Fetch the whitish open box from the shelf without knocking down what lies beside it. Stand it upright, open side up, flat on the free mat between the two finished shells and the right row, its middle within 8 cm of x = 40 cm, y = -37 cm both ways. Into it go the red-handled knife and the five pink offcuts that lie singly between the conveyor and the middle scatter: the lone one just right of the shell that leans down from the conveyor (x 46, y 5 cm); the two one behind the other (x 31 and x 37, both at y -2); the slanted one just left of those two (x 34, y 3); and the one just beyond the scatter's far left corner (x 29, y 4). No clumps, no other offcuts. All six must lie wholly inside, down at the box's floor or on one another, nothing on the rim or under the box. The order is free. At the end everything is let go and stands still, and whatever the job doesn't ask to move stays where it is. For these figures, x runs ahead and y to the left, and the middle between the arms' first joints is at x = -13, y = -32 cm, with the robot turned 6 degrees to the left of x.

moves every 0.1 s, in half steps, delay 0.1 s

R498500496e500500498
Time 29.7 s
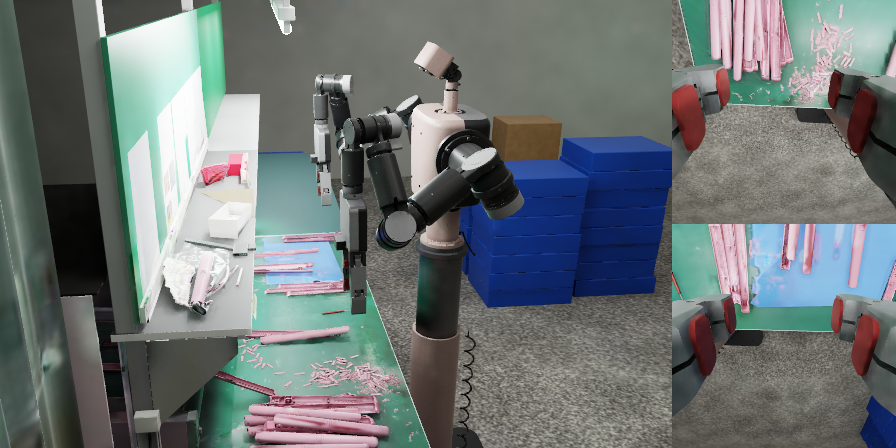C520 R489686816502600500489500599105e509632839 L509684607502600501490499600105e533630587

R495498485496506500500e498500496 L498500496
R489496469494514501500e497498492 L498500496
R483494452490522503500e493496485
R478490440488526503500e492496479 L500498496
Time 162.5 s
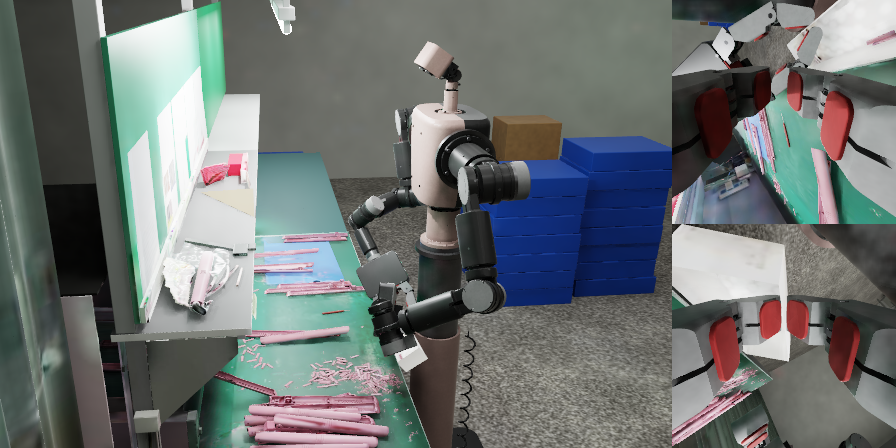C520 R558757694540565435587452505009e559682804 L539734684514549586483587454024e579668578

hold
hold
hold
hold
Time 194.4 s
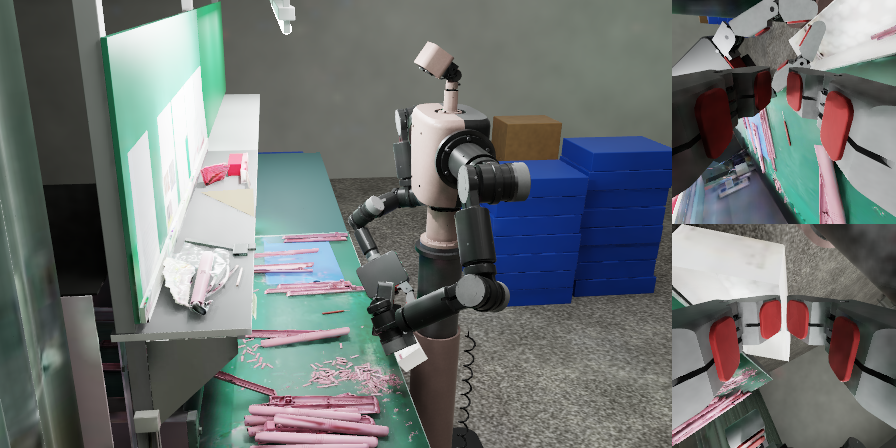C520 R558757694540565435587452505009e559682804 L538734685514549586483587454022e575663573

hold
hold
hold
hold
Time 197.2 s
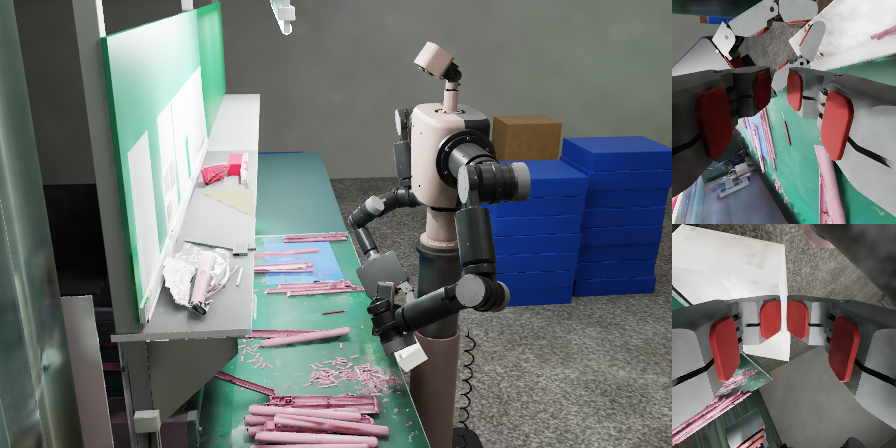C520 R558757694540565435587452505009e559682804 L538734685514549586483587454023e575663573

hold
hold
hold
hold
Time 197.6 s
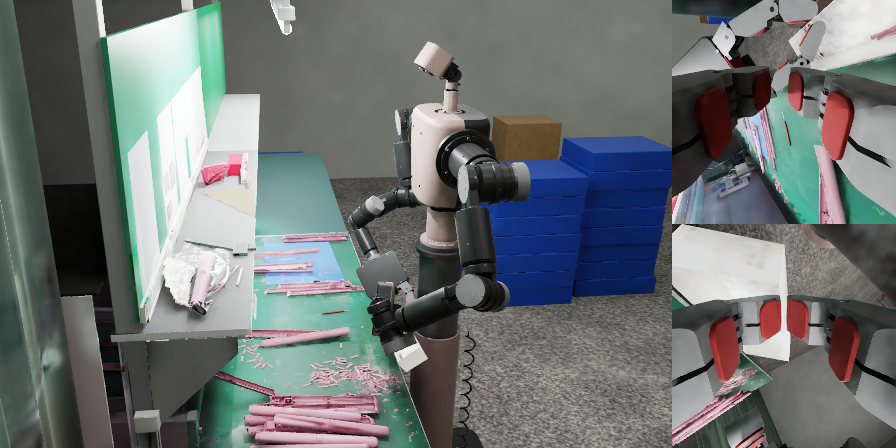C520 R558757694540565435587452505009e559682804 L538734685514549586483587454024e575663573

hold
hold
hold
hold
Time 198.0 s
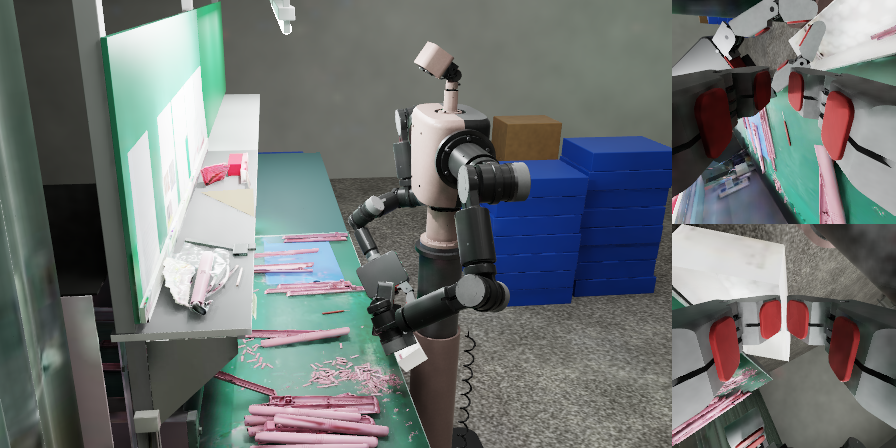C520 R558757694540565435587452505009e559682804 L538734685514549586483587454024e575663573

hold
hold
hold
hold
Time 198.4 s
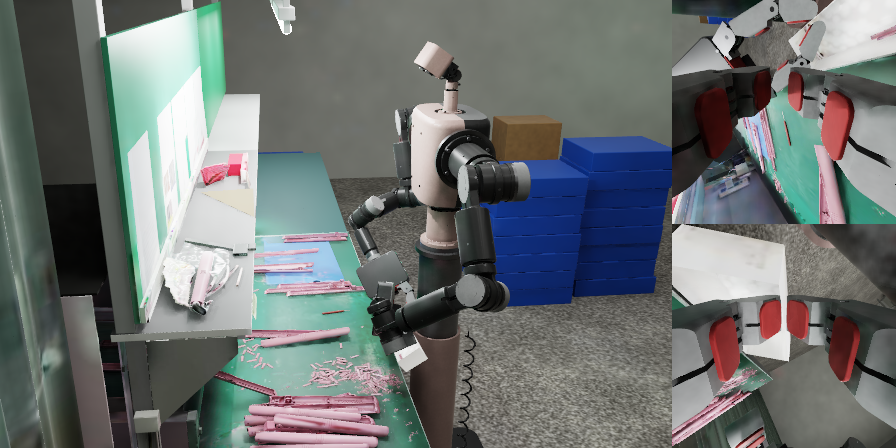C520 R558757694540565435587452505009e559682804 L538734685514549586483587454024e575663573

hold
hold
hold
hold
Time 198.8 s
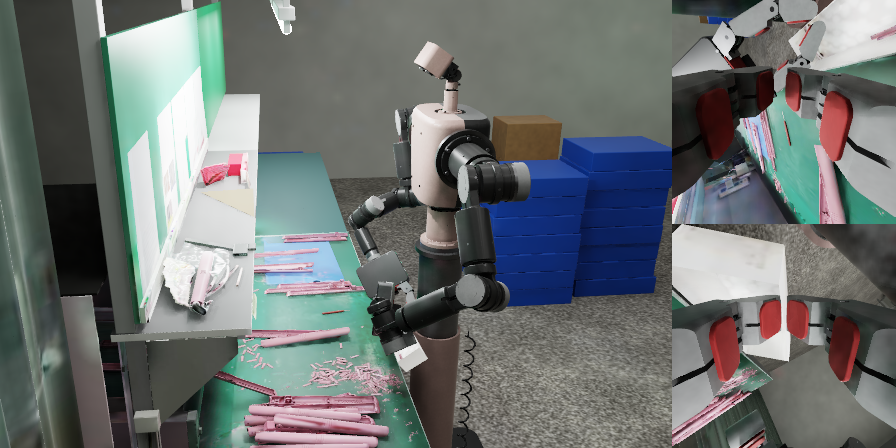C520 R558757694540565435587452505009e559682804 L538734685514549586483587454022e575663573

hold
hold
hold
hold
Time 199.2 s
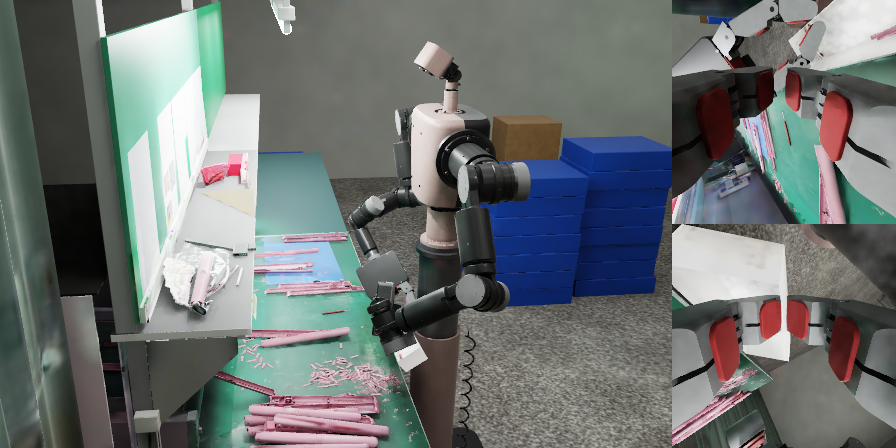C520 R558757694540565435587452505009e559682804 L538734685514549586483587454021e575663573

hold
hold
hold
hold
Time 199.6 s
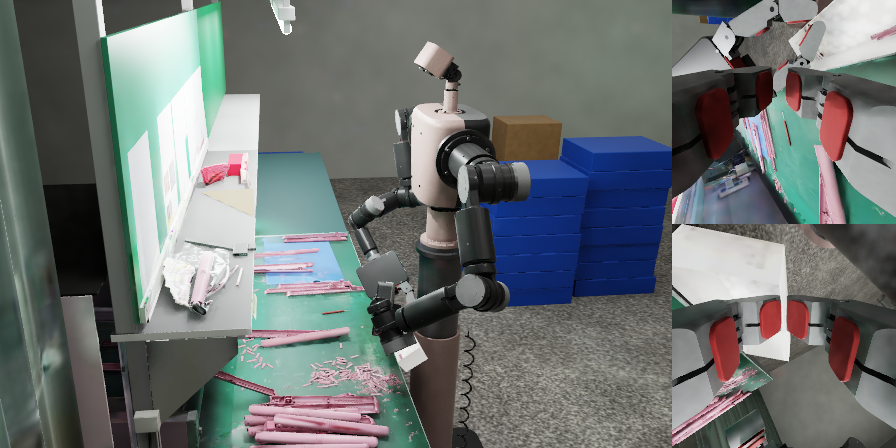C520 R558757694540565435587452505009e559682804 L538734685514549586483587454022e575663573

hold
hold
hold
hold
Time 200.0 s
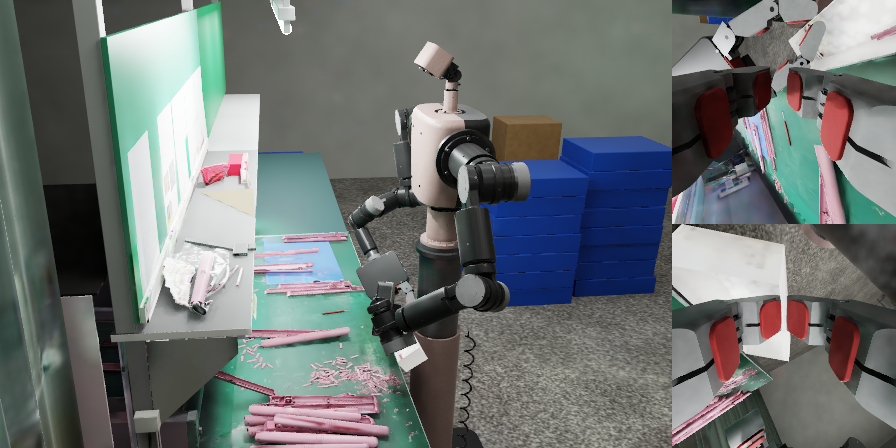C520 R558757694540565435587452505009e559682804 L538734685514549586483587454022e575663573

hold
hold
hold
hold
